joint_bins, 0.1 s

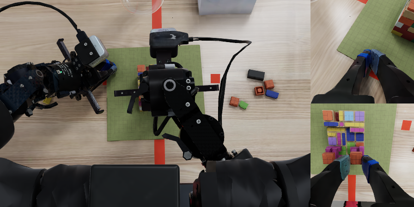R joints 1 -5 -33 96 -10 -31 -81, 240 -17 89, 31 1 -95, 2 -100 0, 15. L joints -32 -28 71 38 -23 -31 -21, 315 85 13, 38 -70 -61, -88 -48 0, 0. Camera -15 -2 849, 29 1 -96, -3 -100 -1

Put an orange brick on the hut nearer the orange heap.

129 128 128 128 128 128 127 0 128 128 128 128 128 128 128 0
